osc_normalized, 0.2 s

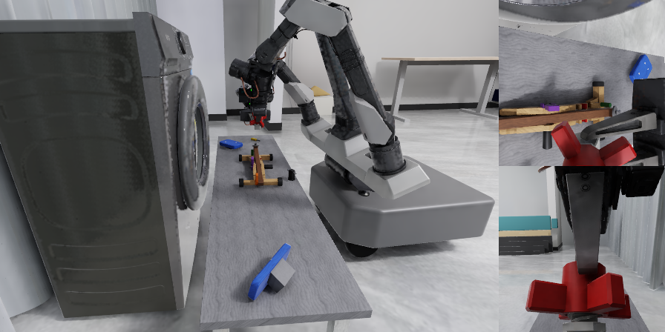R 292 27 533, 5 98 -17, 100 -6 0, 19. L 294 68 572, -3 -63 -78, -7 -78 63, 28. Camera 451 1023 770, -12 -92 -37, -99 13 -1

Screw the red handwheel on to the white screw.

[0.000, 0.000, 0.000, 0.000, 0.000, 0.000, 1.00, 0.004, -0.004, -0.002, -0.020, -0.358, -0.446, 1.00]
